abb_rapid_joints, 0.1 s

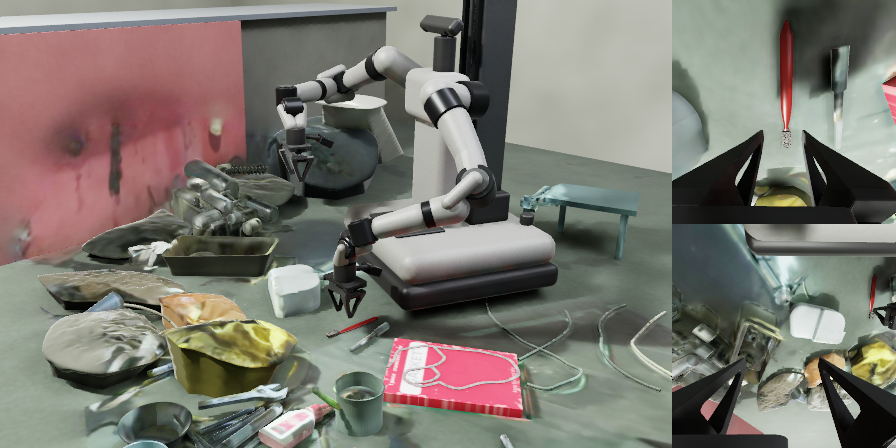R joints -32 65 -30 -126 -22 -51 -91, 359 -162 322, 0 3 -100, 0 100 3, 89. L joints -7 52 -30 -105 -67 -43 -65, 349 211 60, 0 0 -100, -31 95 0, 45. Camera 911 1700 876, -32 -88 -34, -94 34 0
T_ROB_R: MoveAbsJ [-31.9,65.3,-29.7,-126.1,-21.6,-51.3,-90.5], vmax, fine, tool0;
T_ROB_R: g_MoveTo 89.1;
T_ROB_L: MoveAbsJ [-6.7,52.2,-30.0,-105.1,-66.9,-42.6,-64.6], vmax, fine, tool0;
T_ROB_L: g_MoveTo 45.4;

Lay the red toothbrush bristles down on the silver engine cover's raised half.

T_ROB_L: MoveAbsJ [-6.3,49.0,-29.7,-100.8,-71.2,-44.3,-61.7], vmax, fine, tool0;
